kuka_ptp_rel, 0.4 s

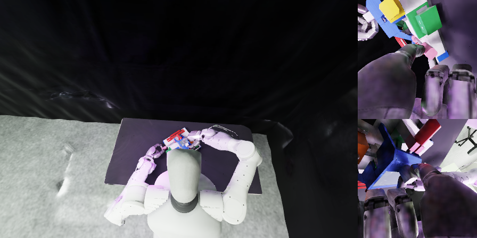R joints 107 -26 -46 80 -69 -10 25, 435 -15 129, -33 38 -86, -76 -65 1, 18, tips -37 -82 197, -34 -106 195, -18 -75 99, 1 -78 91, 19 -87 80. L joints -7 -33 78 106 -93 -6 -19, 419 173 59, 44 -77 -47, 72 61 -32, 15, tips -40 84 194, -40 108 195, -17 75 101, 3 76 93, 21 82 84. Camera -86 36 1324, 53 2 -85, 8 -100 2

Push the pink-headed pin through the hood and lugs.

R: GRIP(10.3)
L: PTP_REL {A1 1.20, A2 0.68, A3 -0.85, A4 -0.54, A5 -0.56, A6 -0.05, A7 -0.61}
L: GRIP(7.9)
